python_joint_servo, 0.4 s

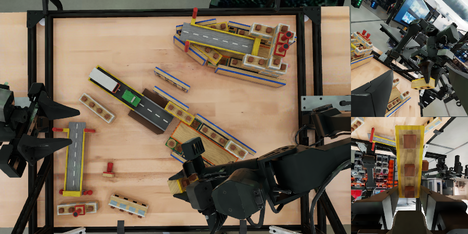R joints 18 92 89 -29 -1 -1, -143 -1 306, -25 80 -55, -95 -31 -2, 31. L joints -1 37 53 -20 -1 -38, -9 195 394, -1 -100 -6, -79 -3 62, 60. Camera -3 -2 851, 2 0 -100, -1 -100 0
right.servo_j([0.319, 1.613, 1.557, -0.506, -0.013, -0.015])
right.gripper.move(0.031)
left.servo_j([-0.012, 0.646, 0.929, -0.342, -0.026, -0.663])
left.gripper.move(0.060)

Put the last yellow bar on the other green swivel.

right.servo_j([0.176, 1.735, 1.744, -0.290, -0.028, 0.279])
right.gripper.move(0.000)
left.servo_j([-0.016, 0.664, 0.926, -0.336, -0.034, -0.665])
left.gripper.move(0.059)
